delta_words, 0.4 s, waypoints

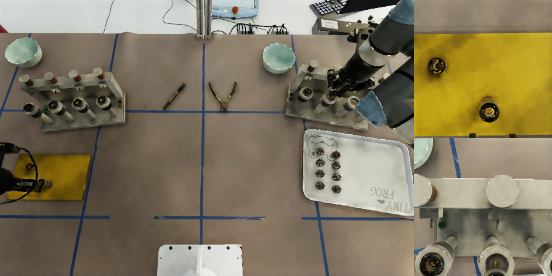R 418 630 396, 0 100 -1, 98 0 -21, 25. L -549 717 104, 0 100 0, 100 0 -2, 39. Camera 802, 0 93 35, 100 0 0

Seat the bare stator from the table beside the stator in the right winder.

R right 4 down 14 away 4 tipaway 0 close 25 L right 0 tipaway 0 open 1
